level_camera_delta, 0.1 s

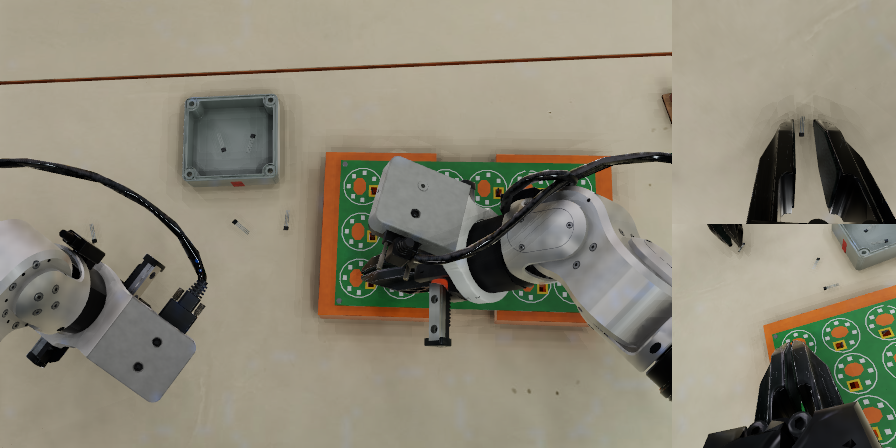R -24 635 134, -77 64 3, 4 1 100, 1. L -211 667 95, 16 98 -10, -59 2 -81, 14. Camera 690, -8 96 26, 100 8 0

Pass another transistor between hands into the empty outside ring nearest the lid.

R501506500500500500499 L496506502500499502501
